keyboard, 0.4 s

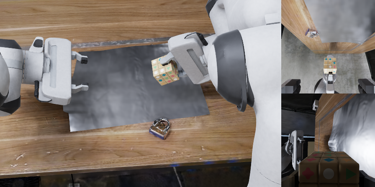R 81 902 698, -89 45 -7, 44 89 6, 56. L -154 884 667, 96 28 9, -10 0 100, 77. Camera 1080, 0 83 56, 100 0 0

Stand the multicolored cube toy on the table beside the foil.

R> d52 f9 w13 i1 l15 x40 L> a29 r16 s13 k1 j14
